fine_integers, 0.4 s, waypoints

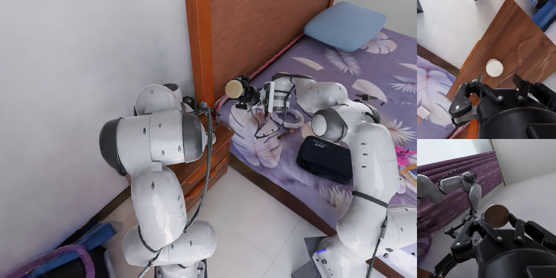R 552 56 395, -45 62 65, 76 -12 64, 73. L 512 308 112, 0 0 -100, 17 99 0, 89. Camera -208 215 1053, 62 -5 -79, -7 -100 0
55234,5611,39513,206,-10094,-17956,7285,51171,30775,11237,-2664,-31289,-23,8865

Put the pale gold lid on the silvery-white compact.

55234,5612,39513,204,-10078,-17965,3284,53809,23792,21008,-3462,-33143,2728,8877
